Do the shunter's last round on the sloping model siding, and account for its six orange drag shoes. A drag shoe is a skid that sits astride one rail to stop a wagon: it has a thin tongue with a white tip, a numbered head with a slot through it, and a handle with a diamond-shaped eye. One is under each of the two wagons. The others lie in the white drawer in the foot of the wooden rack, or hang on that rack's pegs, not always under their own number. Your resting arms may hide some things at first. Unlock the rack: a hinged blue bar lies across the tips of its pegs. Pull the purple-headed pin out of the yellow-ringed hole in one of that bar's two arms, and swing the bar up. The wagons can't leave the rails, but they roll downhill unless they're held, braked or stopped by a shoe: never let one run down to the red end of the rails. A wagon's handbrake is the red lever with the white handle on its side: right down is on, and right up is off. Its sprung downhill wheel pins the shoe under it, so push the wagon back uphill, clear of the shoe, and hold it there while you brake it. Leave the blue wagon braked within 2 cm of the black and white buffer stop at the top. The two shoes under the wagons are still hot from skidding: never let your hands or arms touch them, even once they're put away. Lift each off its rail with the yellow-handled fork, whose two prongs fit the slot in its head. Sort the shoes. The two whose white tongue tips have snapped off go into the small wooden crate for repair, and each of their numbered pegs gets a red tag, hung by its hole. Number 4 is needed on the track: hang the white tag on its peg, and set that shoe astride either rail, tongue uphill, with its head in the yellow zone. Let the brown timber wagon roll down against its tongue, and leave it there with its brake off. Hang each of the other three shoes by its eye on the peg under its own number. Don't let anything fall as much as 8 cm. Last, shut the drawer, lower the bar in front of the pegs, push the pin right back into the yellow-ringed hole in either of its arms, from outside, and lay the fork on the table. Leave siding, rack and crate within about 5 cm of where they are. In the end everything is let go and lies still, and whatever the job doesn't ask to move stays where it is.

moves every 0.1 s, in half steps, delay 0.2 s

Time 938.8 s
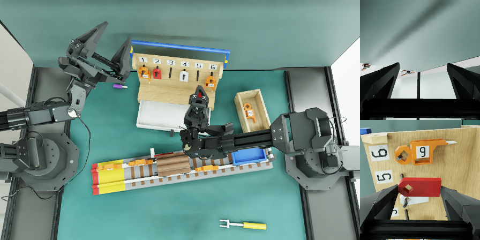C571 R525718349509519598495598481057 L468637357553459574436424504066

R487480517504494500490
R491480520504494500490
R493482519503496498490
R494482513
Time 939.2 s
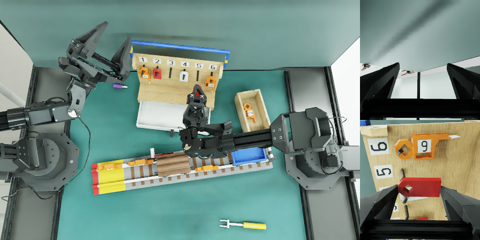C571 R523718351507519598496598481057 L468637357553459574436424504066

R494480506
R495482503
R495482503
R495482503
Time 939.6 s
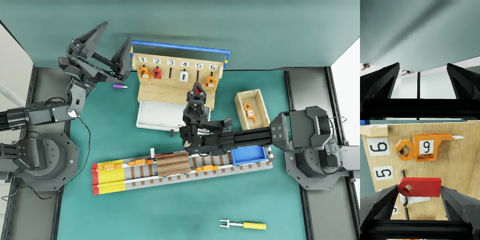C571 R523718352507519598497598481057 L468637357553459574436424504066

R496484500
R496486500
R497488499
R498488501
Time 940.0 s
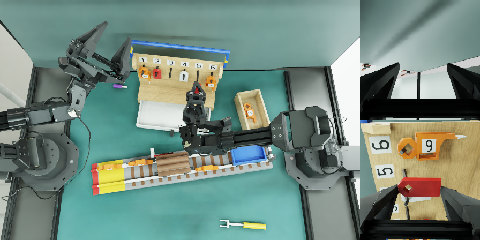C571 R523717352506518598498598482057 L468637357553459574436424504066

R498490501
R499492498
R500494500
hold
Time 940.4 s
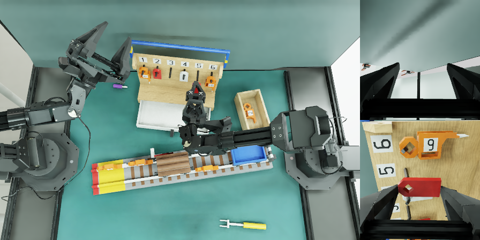C571 R523716352506518598498598483057 L468637357553459574436424504066

hold
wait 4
R501500506500498500490
R502498511
R505498511500496500490
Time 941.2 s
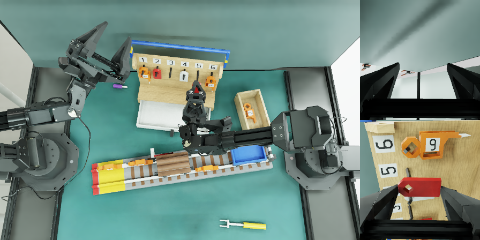C571 R523716352505518598497598483057 L468637357553459574436424504066

R505504508
R505504504
R504506502
R504508500
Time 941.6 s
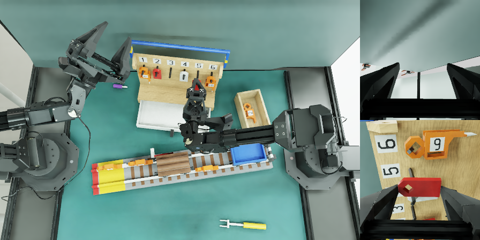C571 R523715354504518598497598483057 L468637357553459574436424504066

R504506500
R504506500
R503504501
hold
hold
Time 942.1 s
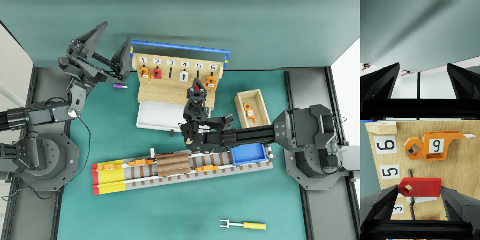C571 R523715354504518598497598482057 L468637357553459574436424504066

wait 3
R500502504
R501502509
R505504511
R506506513
R504506514
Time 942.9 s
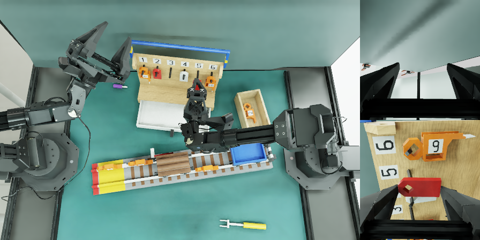C571 R523716355503518598497598482057 L468637357553459574436424504066

R502506515
R502504511
R503506512
R501506513
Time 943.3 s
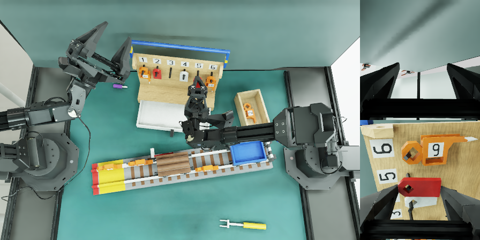C571 R524716357503518598497598482057 L468637357553459574436424504066

R500506512
R501508513
R501508516
R501508516
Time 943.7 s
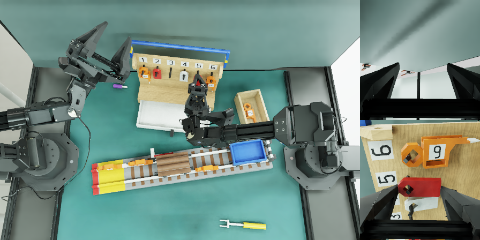C571 R524716359503518598497598482057 L468637357553459574436424504066

R502508511
R499508503
R498508501
R498508501
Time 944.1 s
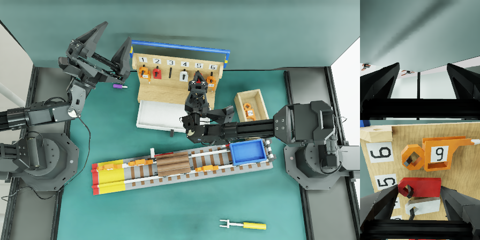C571 R524716361503518598497598482057 L468637357553459574436424504066

R498508501
R498508501
R498508501
R498506501
R497504499
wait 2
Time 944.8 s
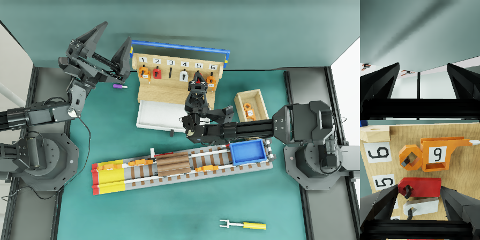C571 R524717361503518598497598482057 L468637357553459574436424504066

hold
hold
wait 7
R503500501501500497514
R503500501501500497511
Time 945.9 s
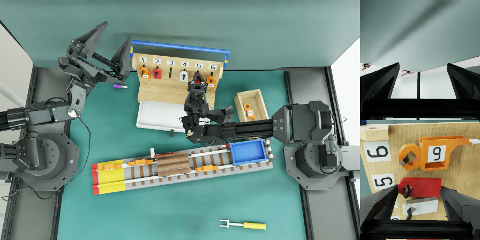C571 R524717361503518598497598482057 L468637357553459574436424504066

R501500502500500500509
hold
hold
hold
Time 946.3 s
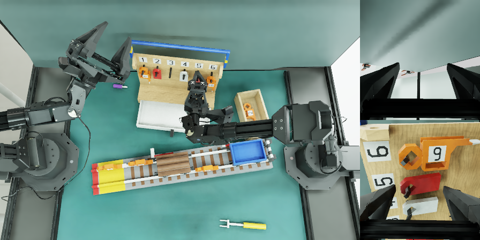C571 R524717361503518598498598482067 L468637357553459574436424504066

R499496479
R496490460
R501488433497498502500
R500488413492496505500
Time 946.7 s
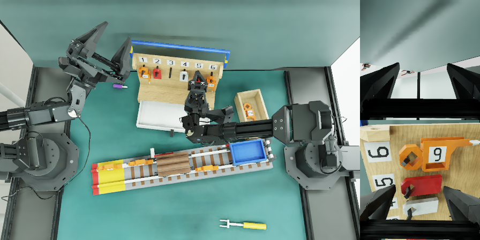C571 R524717360505517598498598483067 L468637357553459574436424504066

R504486415490494506500
R518490418485494510494
R531496422478494514494
R538500417473492514500
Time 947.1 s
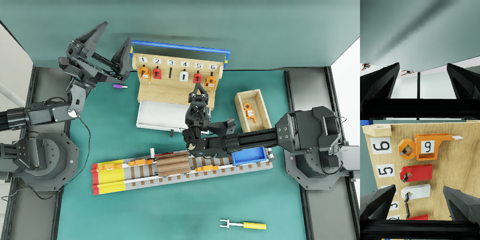C571 R526717345501524597496597476064 L468637357553459574436424504066

R526500439480494510500
R527504438480492510495
R532508433478494514495
R538508420473492514500
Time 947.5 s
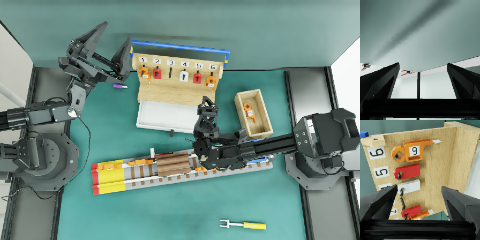C571 R530717336497535594493593465060 L468637357553459574436424504066

R525506438481492512500
R526510436480492510495
R533514432477494512495
R538514420473492514500
